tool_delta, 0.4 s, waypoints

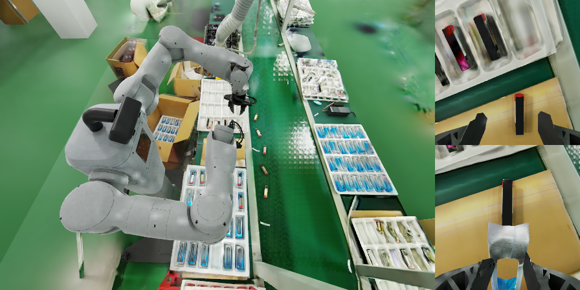R 56 782 484, 17 87 46, 93 1 -37, 24. L 99 721 642, 0 100 1, 92 1 -38, 40. Camera 917, -1 86 52, 100 1 0

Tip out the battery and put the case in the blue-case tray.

R432524409502472491489 L477505526500500500501
